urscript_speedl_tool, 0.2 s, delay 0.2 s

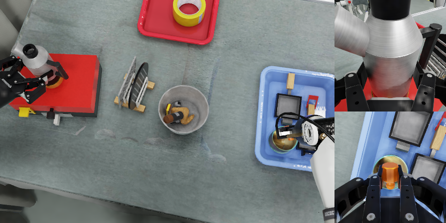R 348 953 250, -4 96 26, 99 0 13, 25. L -331 840 399, 63 34 70, 74 0 -67, 65. Camera 1052, 0 95 31, 100 0 0

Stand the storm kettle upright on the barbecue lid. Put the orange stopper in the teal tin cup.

speedl(in_tool([-0.023, 0.002, 0.092, 0.00, 0.00, 0.00]), a=5) # right
rq_move(255) # right
speedl(in_tool([-0.018, 0.001, 0.002, 0.00, 0.00, 0.00]), a=5) # left
rq_move(187) # left
